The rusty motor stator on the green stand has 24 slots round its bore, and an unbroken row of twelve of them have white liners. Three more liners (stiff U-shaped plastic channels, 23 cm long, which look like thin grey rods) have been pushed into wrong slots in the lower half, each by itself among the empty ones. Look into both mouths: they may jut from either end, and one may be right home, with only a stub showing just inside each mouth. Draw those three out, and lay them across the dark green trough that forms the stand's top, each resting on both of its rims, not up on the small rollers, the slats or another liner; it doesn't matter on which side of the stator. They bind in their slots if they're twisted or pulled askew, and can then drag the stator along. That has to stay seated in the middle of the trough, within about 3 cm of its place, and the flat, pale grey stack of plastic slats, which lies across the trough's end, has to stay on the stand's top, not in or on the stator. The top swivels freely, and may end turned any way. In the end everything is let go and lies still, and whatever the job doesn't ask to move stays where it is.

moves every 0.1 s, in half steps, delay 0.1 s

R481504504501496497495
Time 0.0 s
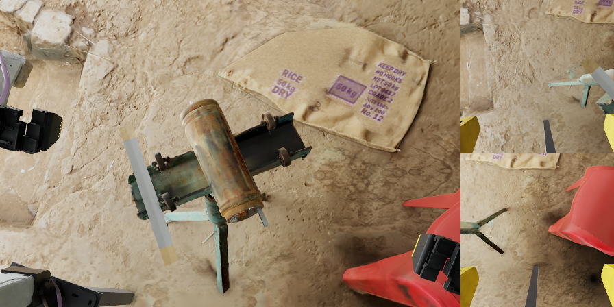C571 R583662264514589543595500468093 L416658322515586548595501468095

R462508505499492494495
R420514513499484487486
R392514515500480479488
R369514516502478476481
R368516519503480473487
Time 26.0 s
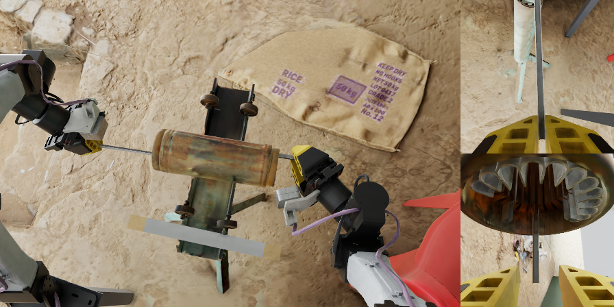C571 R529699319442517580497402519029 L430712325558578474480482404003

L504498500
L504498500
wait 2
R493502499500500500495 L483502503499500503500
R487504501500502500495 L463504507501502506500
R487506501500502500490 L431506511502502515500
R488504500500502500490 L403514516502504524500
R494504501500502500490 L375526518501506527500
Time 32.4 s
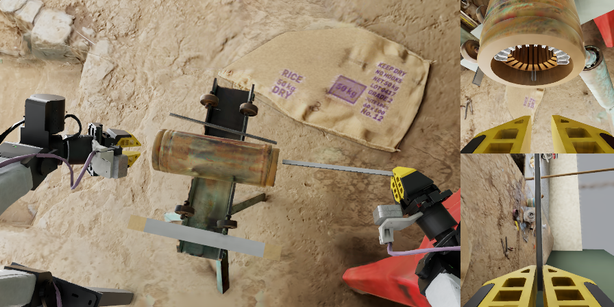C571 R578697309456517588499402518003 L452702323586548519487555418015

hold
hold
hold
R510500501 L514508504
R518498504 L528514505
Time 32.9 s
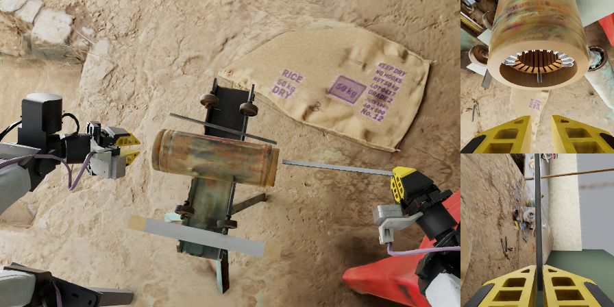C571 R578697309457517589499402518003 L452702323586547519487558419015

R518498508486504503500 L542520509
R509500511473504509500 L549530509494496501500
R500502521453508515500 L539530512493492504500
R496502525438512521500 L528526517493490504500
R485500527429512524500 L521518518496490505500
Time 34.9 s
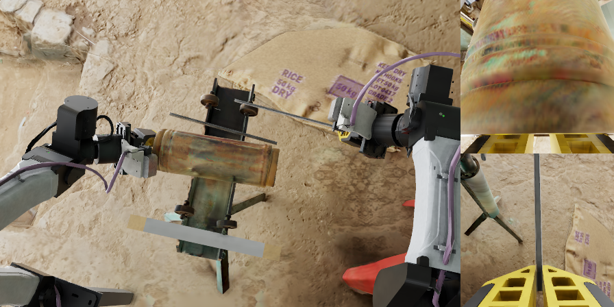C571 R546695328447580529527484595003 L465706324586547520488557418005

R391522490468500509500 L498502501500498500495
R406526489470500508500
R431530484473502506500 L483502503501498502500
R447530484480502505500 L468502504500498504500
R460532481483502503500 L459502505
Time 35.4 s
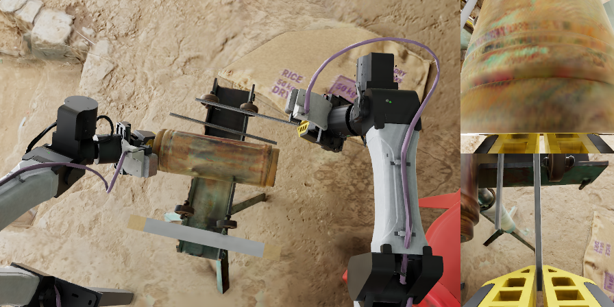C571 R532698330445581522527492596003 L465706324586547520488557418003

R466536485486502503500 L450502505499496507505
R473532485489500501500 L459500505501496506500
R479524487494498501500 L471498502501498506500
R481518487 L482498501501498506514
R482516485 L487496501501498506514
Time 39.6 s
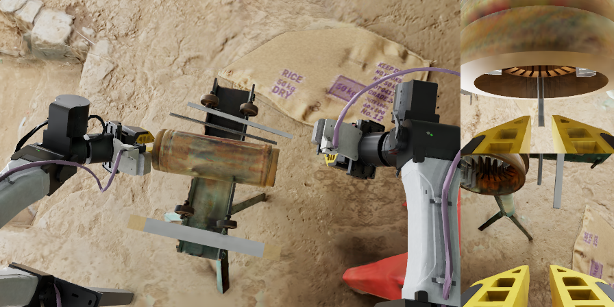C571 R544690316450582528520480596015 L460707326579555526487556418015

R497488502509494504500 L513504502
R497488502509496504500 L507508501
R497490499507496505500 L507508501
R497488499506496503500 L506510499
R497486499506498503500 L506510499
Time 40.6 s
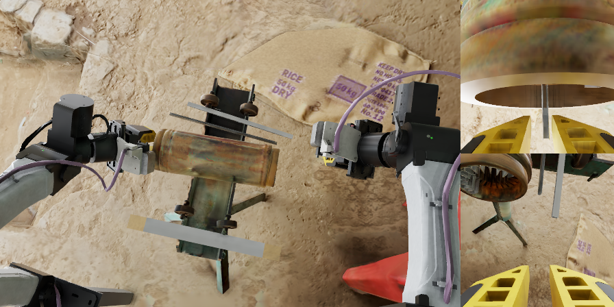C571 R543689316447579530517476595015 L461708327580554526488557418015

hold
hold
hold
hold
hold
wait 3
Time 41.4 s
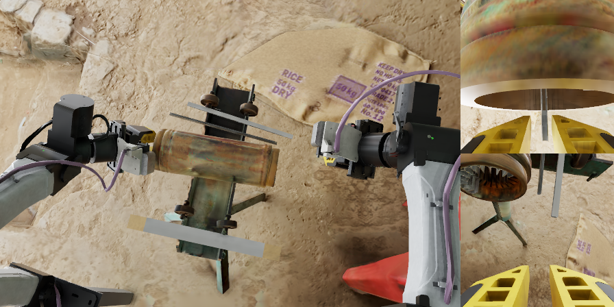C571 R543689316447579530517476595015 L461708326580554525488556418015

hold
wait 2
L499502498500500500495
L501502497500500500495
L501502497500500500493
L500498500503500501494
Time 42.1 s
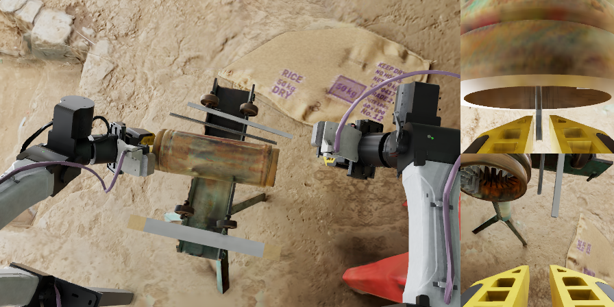C571 R543689316447579530517476595015 L461708326580554525488556418006

L501496502503498501495
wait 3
L485500502500496504505
L471502502501494506500
L456502504500492509500
L447506504500492512500
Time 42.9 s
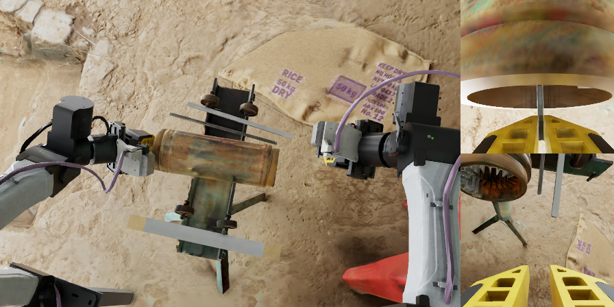C571 R543689316447579530517476595015 L460708326580554526488557419004

L431510509500490516500
L421512510502488520500
L413510512501486522500
L408510513502486524500
L400512515501484527500
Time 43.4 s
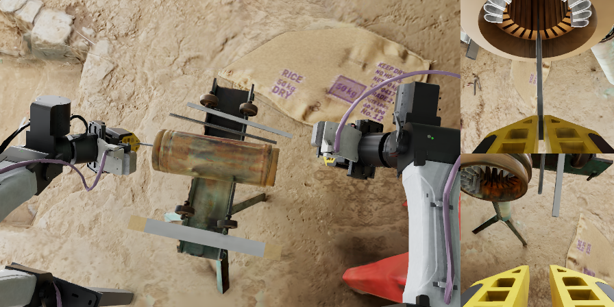C571 R543689316447579530517476595015 L448709328574559532489557419004

L391510518502482531500
L386508521503482533500
L382506523504482535500
L381506521505482534500
L382504523505484534500
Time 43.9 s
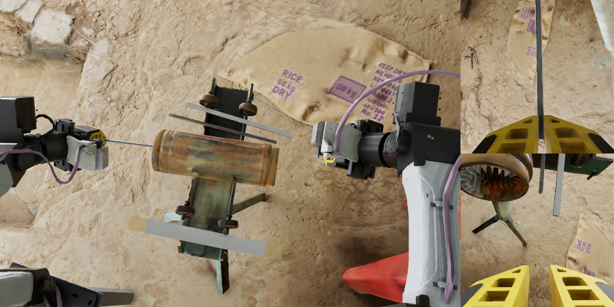C571 R543689316447579530517476595015 L428711331560569540491556418004

L385502524506490527500
L388500526504496519500
L407502523500500512500
L427502518499502507500
L461498508500506504500
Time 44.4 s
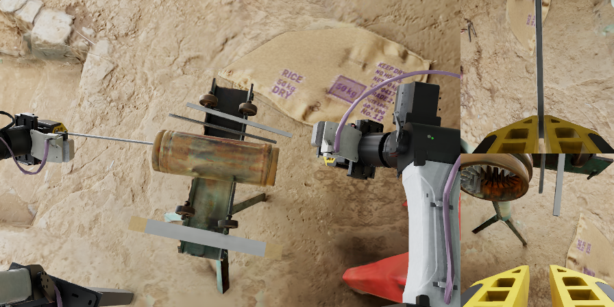C571 R543689316447579530517476595015 L408711336549574545490556418004

L483496503501506502500
L497498499499506498500
hold
L498496501
L497496502
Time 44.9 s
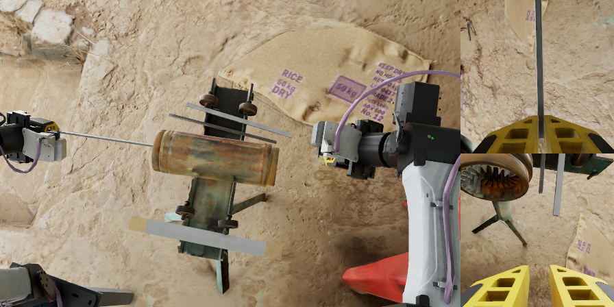C571 R543689316447579530517476595015 L406711336549575545488557419004

L497496502
L499496503
hold
hold
hold
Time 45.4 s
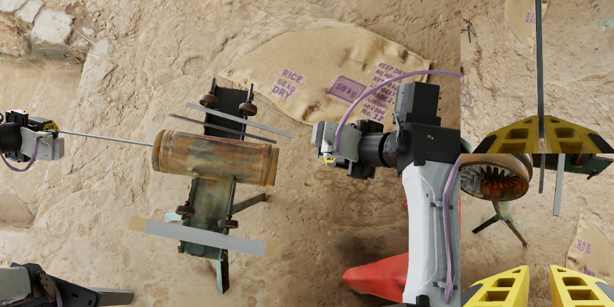C571 R543689316447579530517476595015 L406711336550574544488557418004

hold
hold
L496486489497498504500
L494472478492496507500
L488444454485492511500
L479420434480488518500
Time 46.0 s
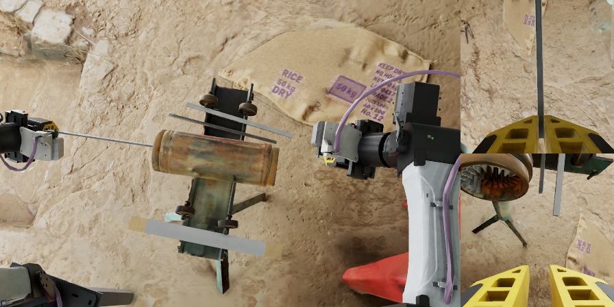C571 R543689316447579530517476595015 L406708334550576542488554416004

L474408418476484523500
L474412405470482524500
L491440406463484521500
L505462412461484517500
L543486425459484514500
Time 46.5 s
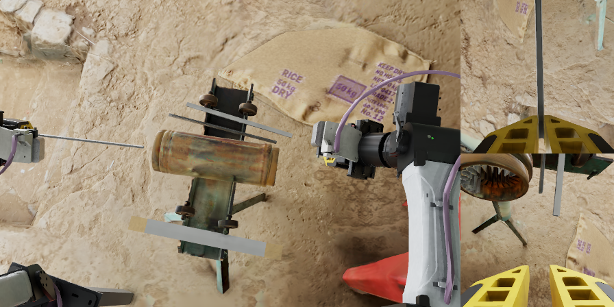C571 R543689316447579530517476595015 L403689324539584538489545411004

L573498438460486511500
L596502450464486509500
L599500460466480510500
L598500466469476510500
L594502472472474511500
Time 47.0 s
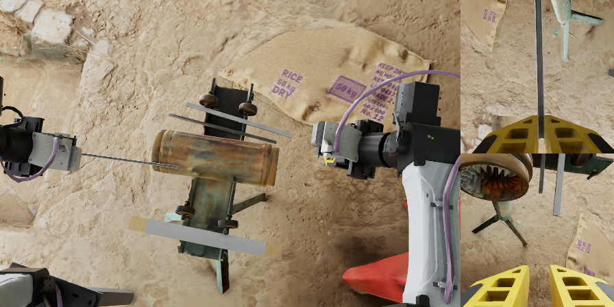C571 R543689316447579530517476595015 L425688315537591518486524404004

L582510479475474512500
L574514481481478511500
L569514484485480511500
L570510486489484509500
L569512491493486508500
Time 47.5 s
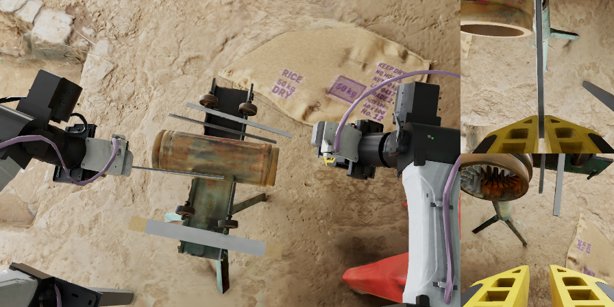C571 R543689316447579530517476595015 L444690308534594504488509401004

L563514494495486507500
L547518499499490507500
L536518503505494504500
L525522504506498503500
L522528502509500504500
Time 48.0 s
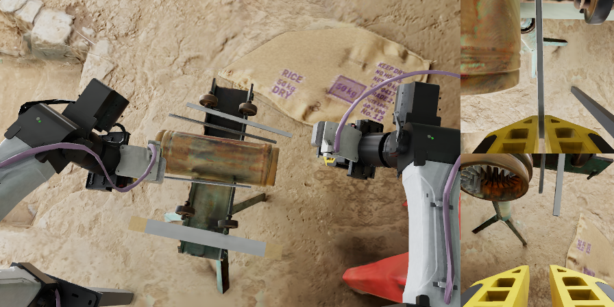C571 R543689316447579530517476595015 L456693305533594500488504401004

L516536500506502506500
L512540500506502506500
L505536504506502506500
L500532504506500506500
L500530504506502506500
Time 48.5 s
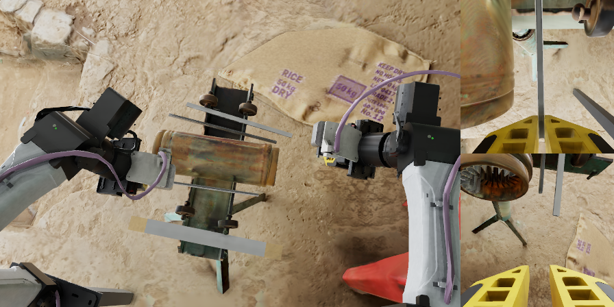C571 R543689316447579530517476595015 L458698304532595499486504401004

L500532504507502505500
L500526504506502506500
L498520505506502506500
L497512506507500505500
L496510505507500505500
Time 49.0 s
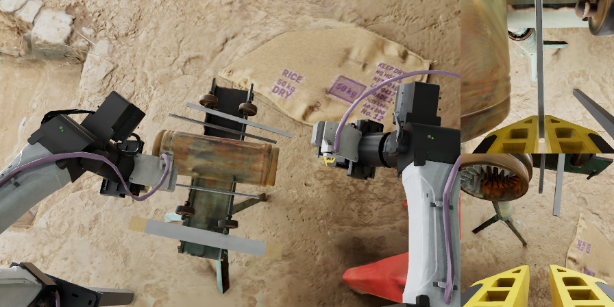C571 R543689316447579530517476595015 L459700304532595499485504401004

L496510505507500505500
L495510503506500506500
L495508503505500504500
L494506501
L494504501
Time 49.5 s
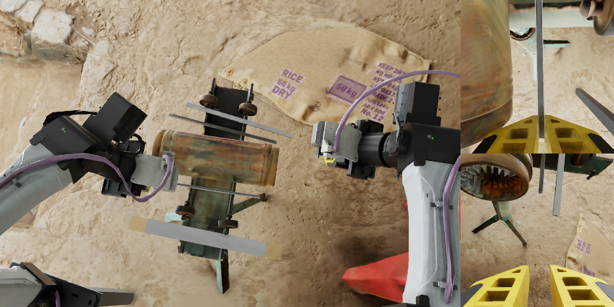C571 R543689316447579530517476595015 L459701305532595500485505401004

L496502500
L496500500
hold
hold
hold
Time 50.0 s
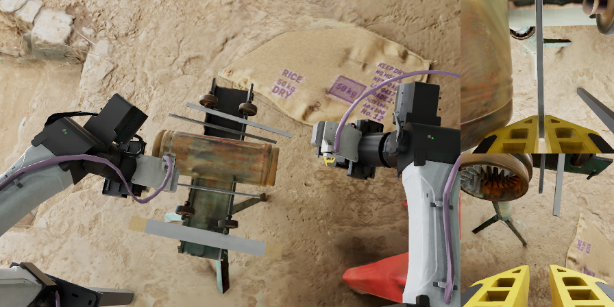C571 R543689316447579530517476595015 L459702305531595501484506401004

hold
L497500499502500503500
L497502499501500506500
L499502498501500506500
hold
L499500498497500504514
L499500498497500502512
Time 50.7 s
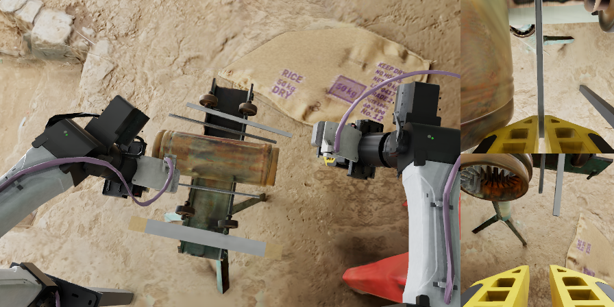C571 R543689316447579530517476595015 L458702305528596503484508402011

L501500497496500500507
L506498499
L495490503
L482480508
L469470510
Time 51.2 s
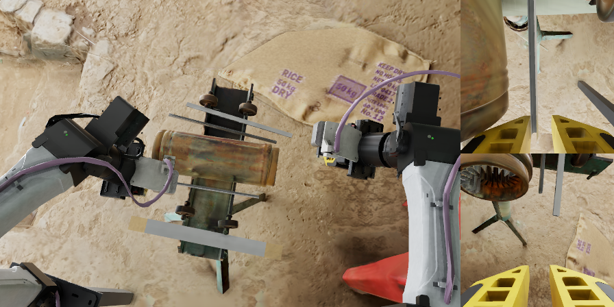C571 R543689316447579530517476595015 L456702305526596502484506402015

L459462514501502493500
L462458514503506477500
L466454517504510463500
L469448522507512448500
L472450523505518440500
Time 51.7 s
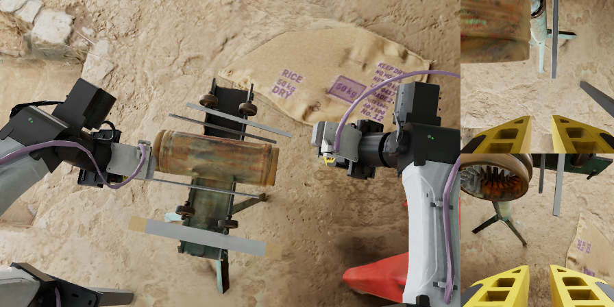C571 R543689316447579530517476595015 L446695311536593505488510401015

L478454522506520437500
L482452521508524433500
L495456512509524442500
L504462507507522452500
L514470501505518465500
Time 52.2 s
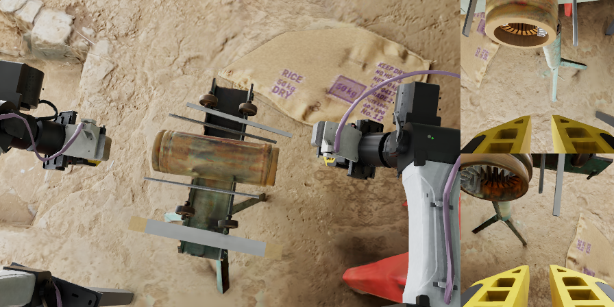C571 R543689316447579530517476595015 L438690317562578505487517402015

L515474498504512475500
L512480498504508482500
L511484499501504486500
L509486500500504488500
L507486501500502488500
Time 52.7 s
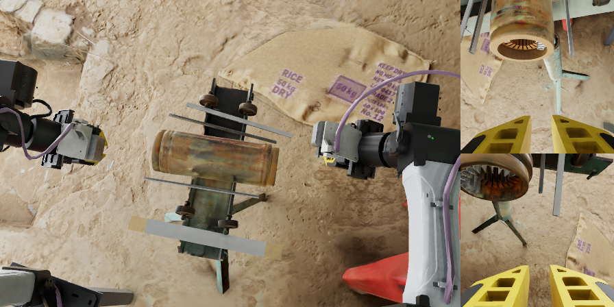C571 R543689316447579530517476595015 L440687316568573503483520403015

L505490502500502491500
L504494503499500494500
L503498501
hold
hold
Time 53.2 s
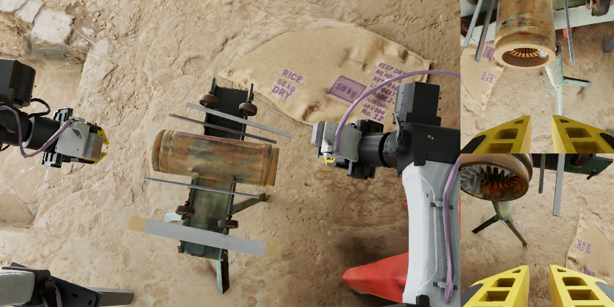C571 R543689316447579530517476595015 L441686316571571502483520403015

hold
hold
hold
hold
hold
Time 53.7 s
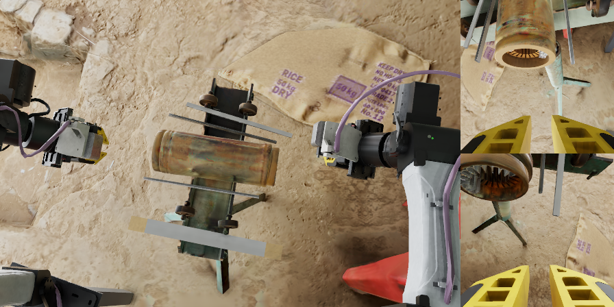C571 R543689316447579530517476595015 L441686316571571502483520403015

hold
hold
hold
hold
hold
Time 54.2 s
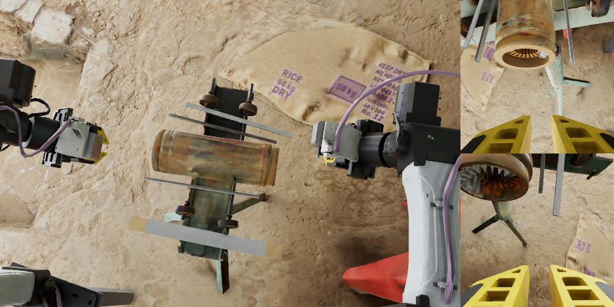C571 R543689316447579530517476595015 L441686316571571502483520403015

hold
hold
hold
hold
hold
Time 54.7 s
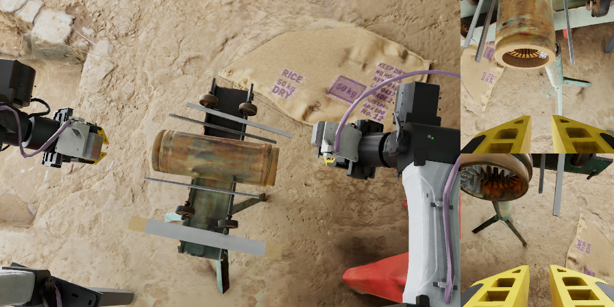C571 R543689316447579530517476595015 L441686316571571502483520403015

done
